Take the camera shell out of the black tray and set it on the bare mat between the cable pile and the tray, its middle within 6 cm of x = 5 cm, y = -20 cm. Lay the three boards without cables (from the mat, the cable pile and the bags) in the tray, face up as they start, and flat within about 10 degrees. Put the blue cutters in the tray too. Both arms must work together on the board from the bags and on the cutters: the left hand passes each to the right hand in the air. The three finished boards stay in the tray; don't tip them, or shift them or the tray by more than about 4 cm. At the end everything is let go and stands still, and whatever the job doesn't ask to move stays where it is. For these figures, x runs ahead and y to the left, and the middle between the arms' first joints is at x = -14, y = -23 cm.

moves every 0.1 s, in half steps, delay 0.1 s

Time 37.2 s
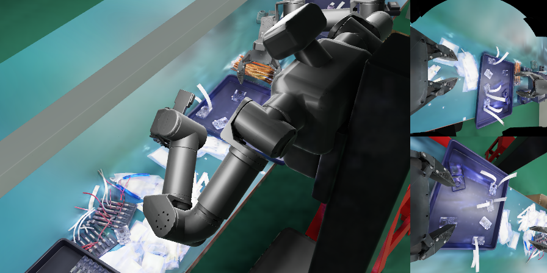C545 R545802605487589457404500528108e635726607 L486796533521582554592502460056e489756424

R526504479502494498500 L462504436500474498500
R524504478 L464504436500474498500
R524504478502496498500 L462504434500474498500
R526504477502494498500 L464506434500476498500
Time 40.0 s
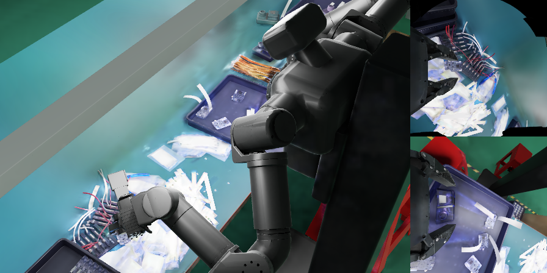C545 R572810588496593464401500511108e646702605 L443806461480586547592500540056e530754399

R506504499 L493504485498496500500
R504504498 L491502485
R504502498 L495502487500496500500
R502502496 L497502492
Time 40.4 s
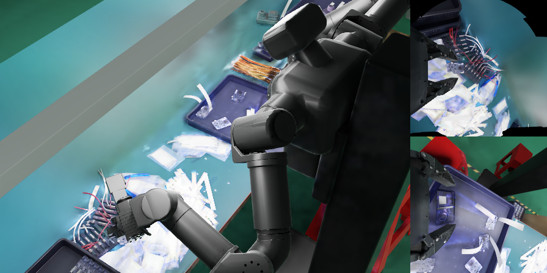C545 R572811588496593464401500511108e646702605 L442806459479587546591500542056e530754399

R502500496 L500502496
hold
hold
hold
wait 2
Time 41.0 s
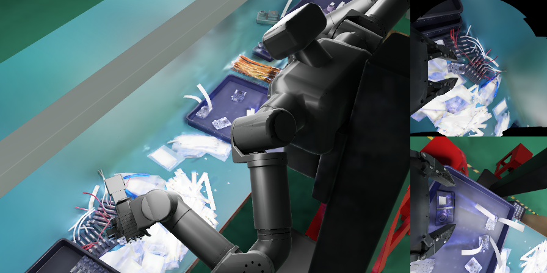C545 R573811588496593464401500511108e646702605 L442806458479586546590500543056e530754399

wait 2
R500506500 L498504500
R500510500498498500500 L500510500
R500514500 L500514500
R500514500 L502514500
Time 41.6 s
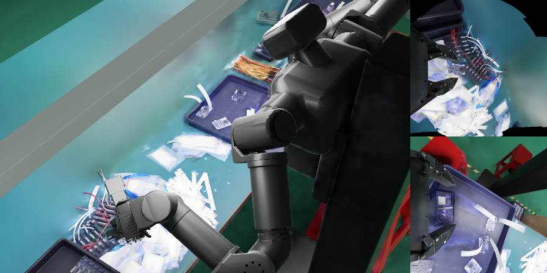C545 R573812588496593463401500510108e646703605 L442807457478586545590500543056e530754399

R500514498 L500512500498498500500
R500512498 L500512502
R500512498 L502512504
R502514500 L502512504
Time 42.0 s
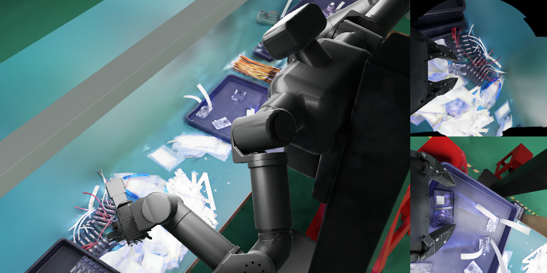C545 R573815588497593463400500510108e646705605 L442810457478587544590500544056e531755400

R502514500 L500512502
R500514500 L500512502
R500514498498498500500 L500512502
R500514498 L502512502
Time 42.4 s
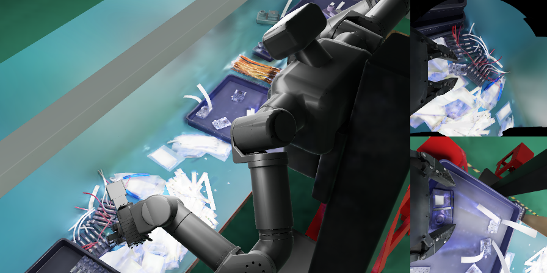C545 R573817588497593463400500510108e646707605 L442812457478587544590500544056e531755400

R500508500 L500508502
hold
hold
hold
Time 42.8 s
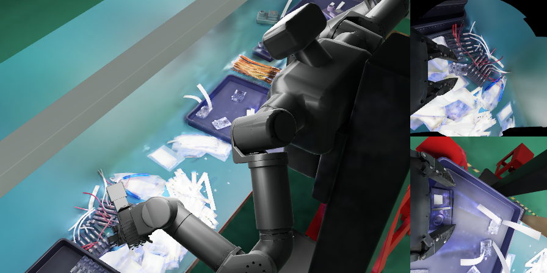C545 R573819588497593462400500509108e646709605 L442813457478587544590500544056e532756400

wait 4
R500500500500500500478 L500500500500498500472
R500500500500500500478 L500500500500498500472
R500500500500500500482 L498500500500498500477
R500500500500500500483 L499500494498498500488
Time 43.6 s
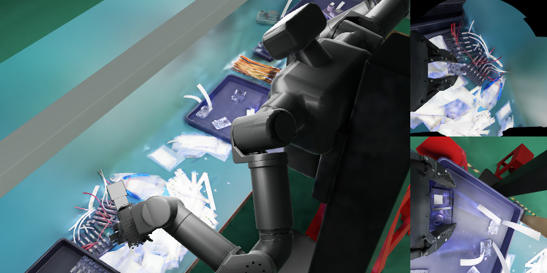C545 R573818588497593462400500509104e646709605 L442813458478587545590500544040e532756401

R500500500500500500483 L500500496498500500488
R500500500500500500483 L500500496500500500488
hold
L500500496
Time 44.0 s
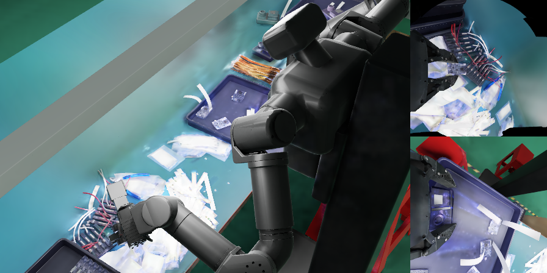C545 R573818588497593462400500509104e646709605 L442813458478587545590500544040e532756401

hold
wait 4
R494474499 L502478502
R488446499498500502490 L501458506502504500490
R478430502498500502490 L499444512502508502490
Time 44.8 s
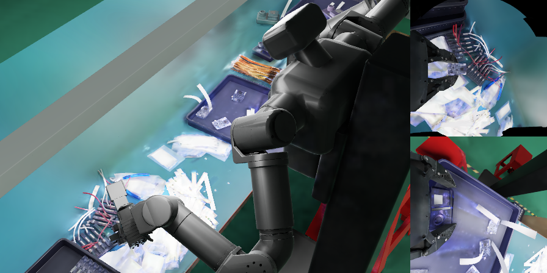C545 R573816587497592461400501509104e646708605 L443811458479587545590499544040e531755400

R471430505498500502490 L501444512502508504490
R455440506 L504448520502510504490
R445450507500498502490 L505452527502514502490
R432464501 L508458537502518502490
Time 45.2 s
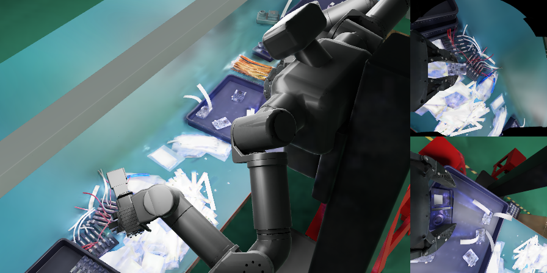C545 R567804587498591460400502509104e645705606 L444801461481586548592499538040e529753398

R425474503 L510464541502522502490
R421482502498500504490 L513476548502524502490
R419486504 L515484552502526502490
R419488504 L519490554502526500490
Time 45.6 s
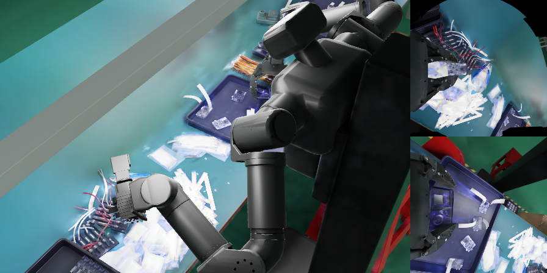C545 R554800587498591458400502508104e640719607 L446795469488585551597499524040e524751397

R421486502 L519492554500526500490
R422488498 L517494554500528500490
R422490494 L517494554500528502490
R425490488 L517494552500526502490
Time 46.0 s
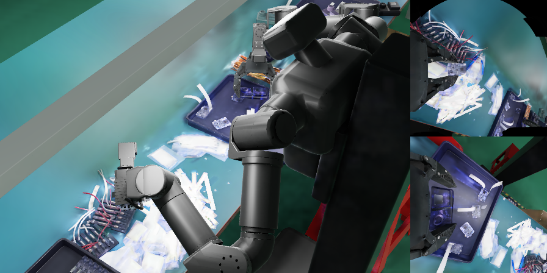C545 R540799587498591458400501508104e629733607 L450794479497585553600499506040e517749397

R427490483 L519496554502524500490
R430490473 L519496552502524500490
R435492465 L519496552500524500490e453484507
R442494456e447508503 L519496552500522500490e451484509
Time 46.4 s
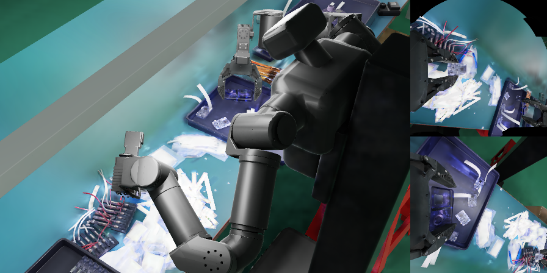C545 R526798583497591458400501509104e617740607 L454793489507584554599499489040e509748399

R447496450e449502503 L517496550500520502490
R453496447 L521496550500520502490
R458496442 L521496552502520502490
R462498438 L519496552502518500490
